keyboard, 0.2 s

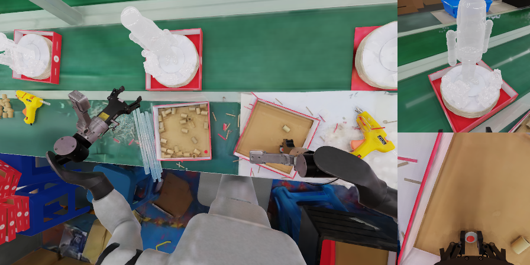R 176 744 -112, -9 100 -1, -3 0 100, 18. L -377 609 91, 40 58 71, 87 0 -49, 71. Camera 762, -20 98 -7, 98 20 0

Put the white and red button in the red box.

R> z40
